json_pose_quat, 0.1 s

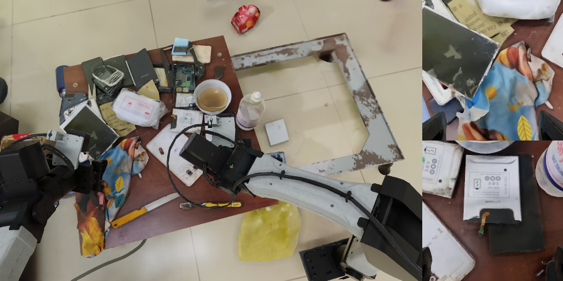R 346 -74 85, 55 -11 -83, -17 -98 2, 96. L 376 250 131, 54 -26 -80, -43 -90 0, 71. Camera 146 12 768, 31 -9 -95, -25 -97 1
{"right": {"position": [0.346, -0.074, 0.085], "rotation": [0.036, 0.953, -0.079, 0.291], "gripper": 0.096}, "left": {"position": [0.376, 0.250, 0.131], "rotation": [0.069, 0.925, -0.209, 0.308], "gripper": 0.071}}

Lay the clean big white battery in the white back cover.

{"right": {"position": [0.352, -0.075, 0.075], "rotation": [0.033, 0.953, -0.078, 0.290], "gripper": 0.097}, "left": {"rotation": [0.068, 0.926, -0.208, 0.308], "gripper": 0.072}}
